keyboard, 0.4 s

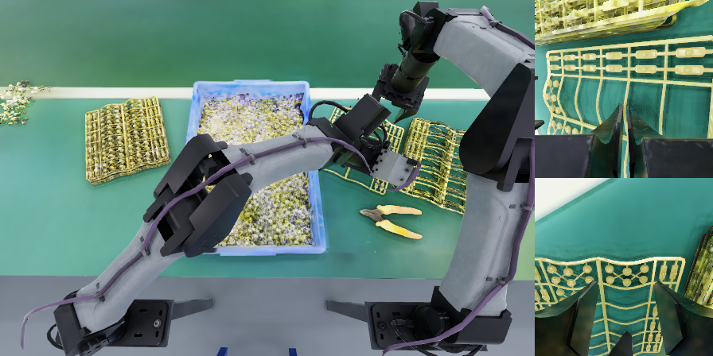R 313 511 434, 12 97 22, 89 -1 -45, 59. L 254 533 304, 76 65 8, -38 54 -75, 4. Camera 553, -1 90 43, 100 1 0

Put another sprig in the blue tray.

R> w2 x1 L> x4
